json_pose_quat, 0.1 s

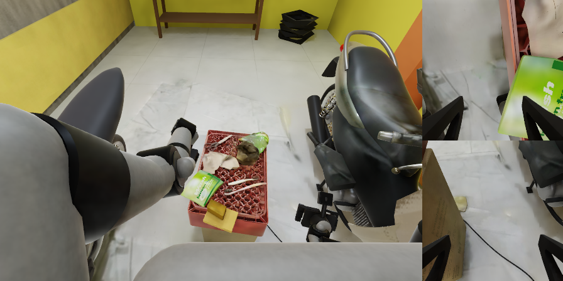R 439 -333 614, 80 -21 -57, -25 -97 0, 89. L 582 160 704, 17 -7 -98, -31 -95 1, 58. Base. Camera 65 58 1383, 69 0 -72, 0 -100 0
{"right": {"position": [0.439, -0.333, 0.614], "rotation": [0.059, 0.878, -0.111, 0.461], "gripper": 0.089}, "left": {"position": [0.582, 0.160, 0.704], "rotation": [0.020, 0.983, -0.155, 0.092], "gripper": 0.058}, "base": [0.000, 0.000, 0.000]}

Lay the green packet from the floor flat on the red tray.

{"right": {"position": [0.440, -0.334, 0.614], "rotation": [0.060, 0.877, -0.110, 0.464], "gripper": 0.090}, "left": {"position": [0.585, 0.171, 0.706], "rotation": [0.015, 0.983, -0.156, 0.091], "gripper": 0.060}}
